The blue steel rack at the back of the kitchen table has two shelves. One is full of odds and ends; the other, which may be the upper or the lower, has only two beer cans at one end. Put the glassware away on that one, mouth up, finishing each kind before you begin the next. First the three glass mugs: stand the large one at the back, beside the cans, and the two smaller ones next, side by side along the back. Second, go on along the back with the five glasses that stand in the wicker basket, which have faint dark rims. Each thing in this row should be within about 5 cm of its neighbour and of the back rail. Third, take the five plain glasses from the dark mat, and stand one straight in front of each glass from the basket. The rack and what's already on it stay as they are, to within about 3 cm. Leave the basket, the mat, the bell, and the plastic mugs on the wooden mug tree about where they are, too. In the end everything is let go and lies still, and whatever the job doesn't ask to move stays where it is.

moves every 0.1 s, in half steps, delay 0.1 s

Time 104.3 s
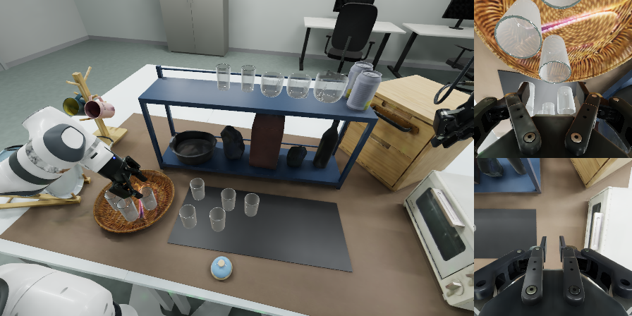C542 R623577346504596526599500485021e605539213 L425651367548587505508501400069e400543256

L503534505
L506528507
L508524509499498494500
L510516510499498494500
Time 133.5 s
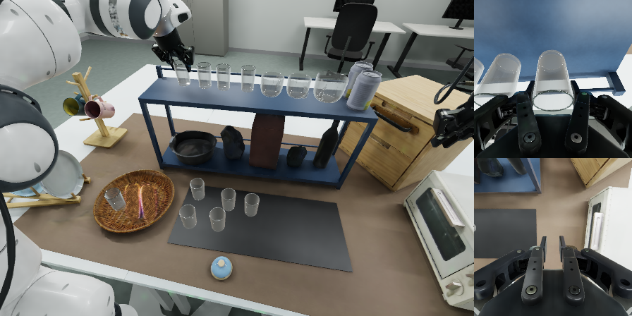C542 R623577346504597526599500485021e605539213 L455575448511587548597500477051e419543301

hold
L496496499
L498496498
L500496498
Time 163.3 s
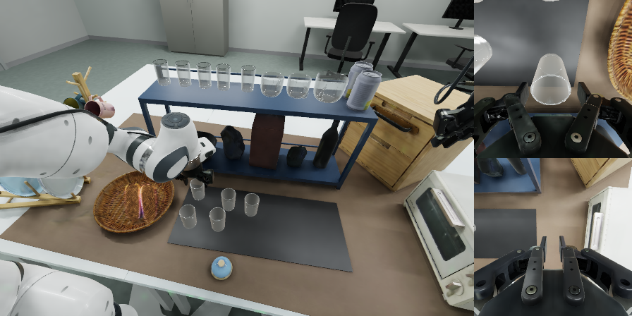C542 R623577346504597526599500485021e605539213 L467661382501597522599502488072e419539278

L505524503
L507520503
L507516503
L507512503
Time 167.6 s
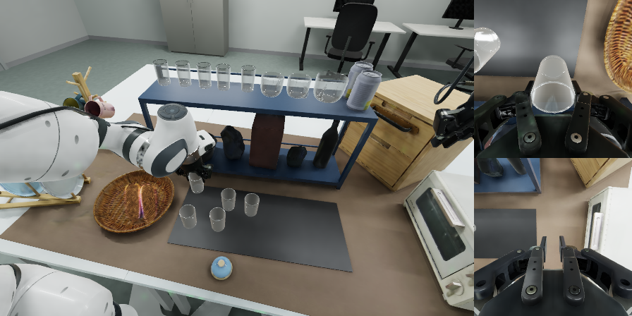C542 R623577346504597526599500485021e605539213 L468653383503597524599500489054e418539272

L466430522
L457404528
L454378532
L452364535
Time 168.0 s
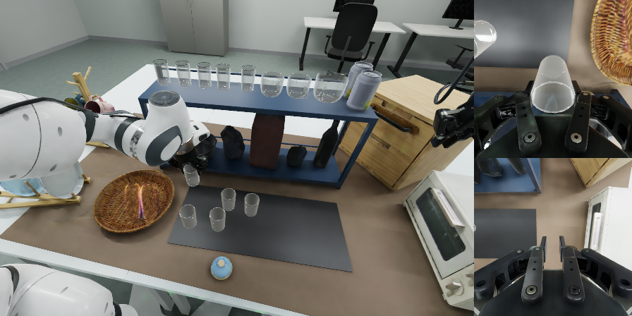C542 R623577346504597526599500485021e605539213 L462641387503597524599500489054e416539268

L453358537
L453356539
L452358541
L452362545
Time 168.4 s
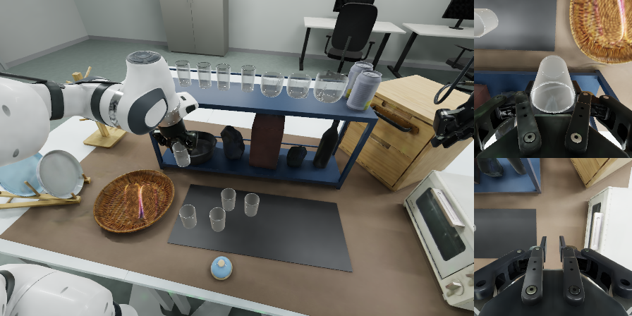C542 R623577346504597526599500485021e605539213 L456619391503597525599500488054e413540263

L449364550498500502490
L450364554
L449366560497500503490
L451368566
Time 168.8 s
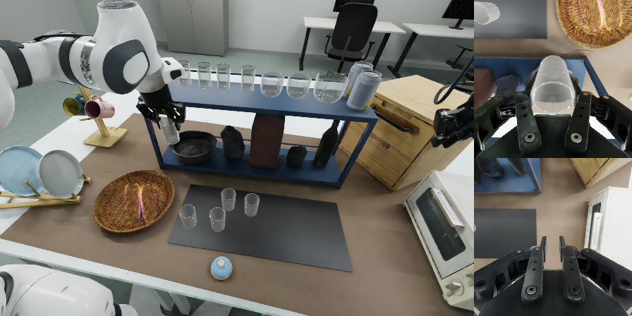C542 R623577346504597526599500485021e605539213 L449596394504597525599500487054e412540263

L453384578
L455398587495500503490
L459420597
L461436603
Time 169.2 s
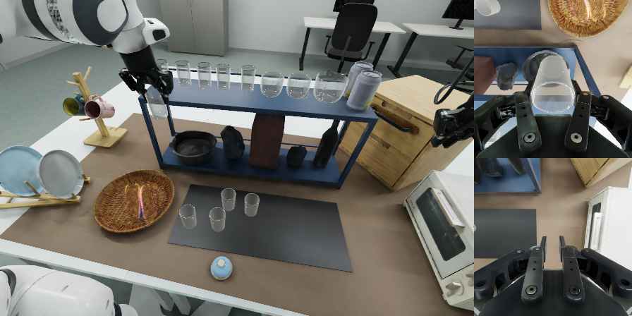C542 R623577346504597526599500485021e605539213 L442576401504597524599499486054e413539272

L465452612
L465464616
L465478624498498502490
L466490628
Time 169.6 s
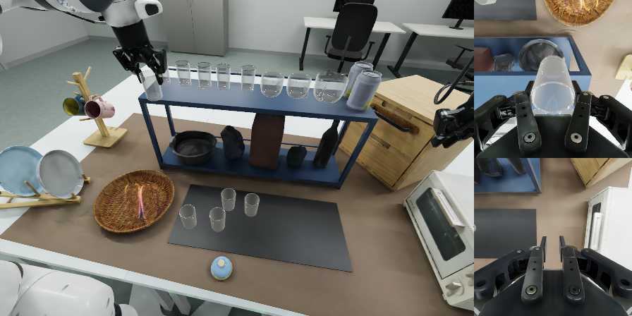C542 R623577346504597526599500485021e605539213 L439569411504597524599499485054e414539282

L468506626
L472514616
L478518597
L479524582500498502490
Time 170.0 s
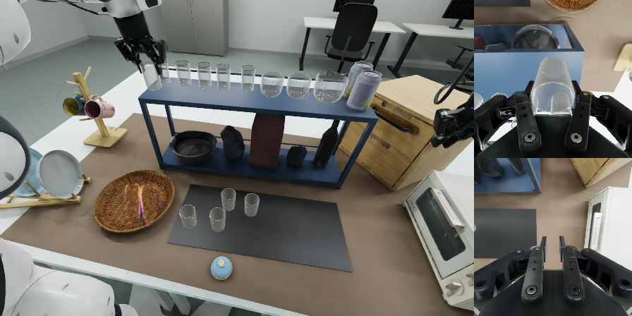C542 R623577346504597526599500485021e605539213 L436569424504597524599500485054e416541294

L480526570
L482528557
L482530551
L483532547
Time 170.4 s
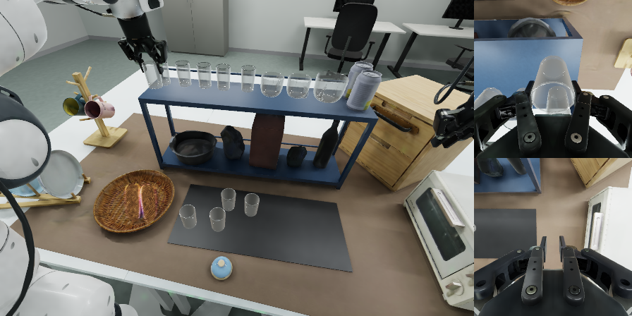C542 R623577346504597526599500485021e605539213 L435571429504597523599500484054e416542300

L485532544
L486532542
L486534542
L488534539
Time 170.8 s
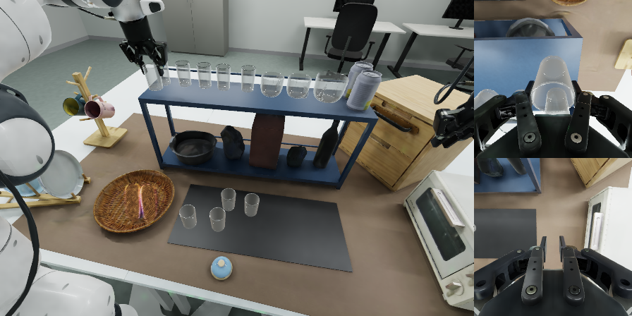C542 R623577346504597526599500485021e605539213 L434573429503598522599500484054e416542301

L488534537504496499490
L487532535504496499490
L487530534504496499490
L487528534506496499490
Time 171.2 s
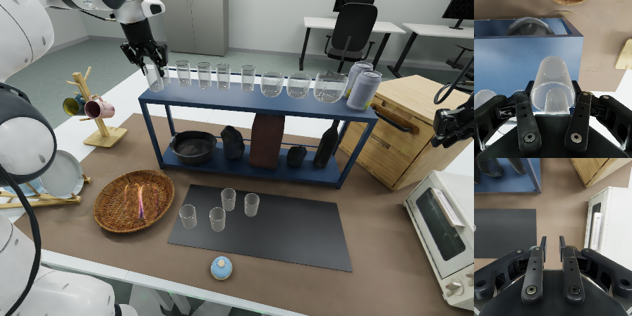C542 R623577346504597526599500485021e605539213 L434574430504598522599500484054e416543302

L488526531506496501490
L489522527
L496516517
L500506508
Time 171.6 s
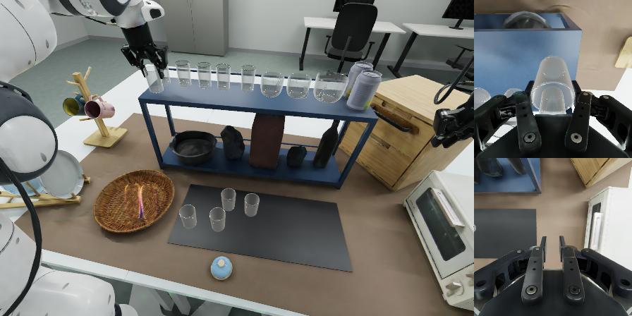C542 R623577346504597526599500485021e605539213 L433577434504597524599500486054e416543302

hold
hold
hold
hold
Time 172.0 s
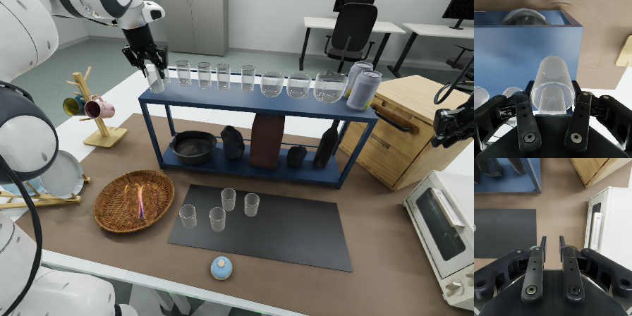C542 R623577346504597526599500485021e605539213 L433577434504597524599500486054e416543303

hold
hold
L498500498498498500514
L498500498498498500511
L498500498498498500511
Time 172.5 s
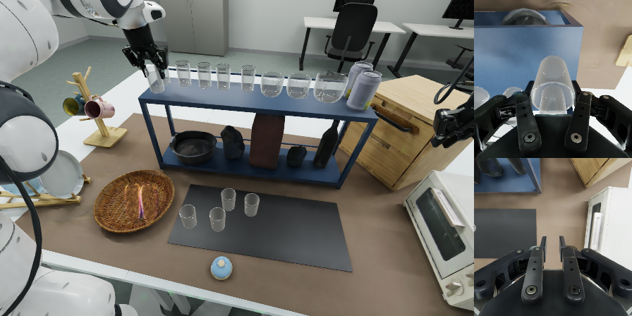C542 R623577346504597526599500485021e605539213 L433577434504597524599500485056e416543303

L498500498498498500508
hold
hold
hold
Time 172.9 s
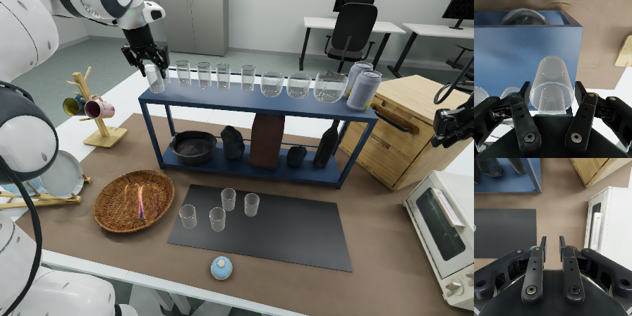C542 R623577346504597526599500485021e605539213 L433577434503597524599500486065e416543303

hold
hold
hold
hold
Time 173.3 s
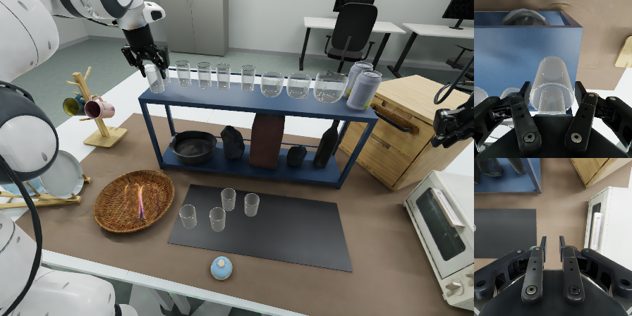C542 R623577346504597526599500485021e605539213 L433577434503597524599500486065e416543303

L497488486
L496480470
L494472452
L492466436
